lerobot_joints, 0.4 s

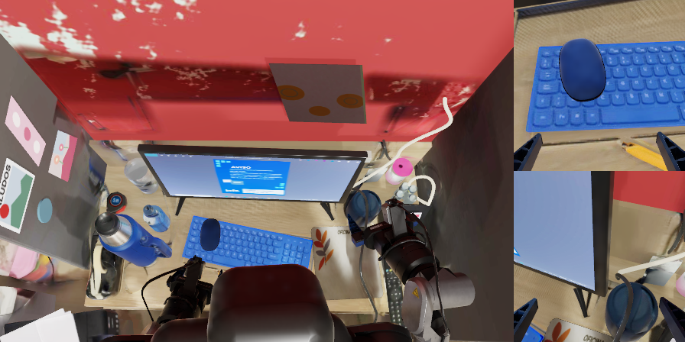R joints 18 -21 -32 -143 122 -71 70, 338 -304 245, 78 24 -58, 29 -96 -2, 101. L joints 32 34 -36 -136 -20 38 58, 239 135 83, 72 -23 -65, -29 -96 1, 89. Camera 63 -24 1271, 36 0 -93, -5 -100 -2
{"right_j1.pos": 18.2, "right_j2.pos": -21.3, "right_j3.pos": -32.3, "right_j4.pos": -142.9, "right_j5.pos": 122.2, "right_j6.pos": -71.2, "right_j7.pos": 70.5, "right_grip.pos": 100, "left_j1.pos": 31.9, "left_j2.pos": 34.0, "left_j3.pos": -36.2, "left_j4.pos": -135.6, "left_j5.pos": -20.4, "left_j6.pos": 38.0, "left_j7.pos": 57.6, "left_grip.pos": 88}

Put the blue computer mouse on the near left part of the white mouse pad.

{"right_j1.pos": 18.2, "right_j2.pos": -21.3, "right_j3.pos": -32.3, "right_j4.pos": -142.9, "right_j5.pos": 122.2, "right_j6.pos": -71.2, "right_j7.pos": 70.5, "right_grip.pos": 100, "left_j1.pos": 22.6, "left_j2.pos": 28.3, "left_j3.pos": -37.7, "left_j4.pos": -131.8, "left_j5.pos": -17.8, "left_j6.pos": 47.2, "left_j7.pos": 59.4, "left_grip.pos": 87}
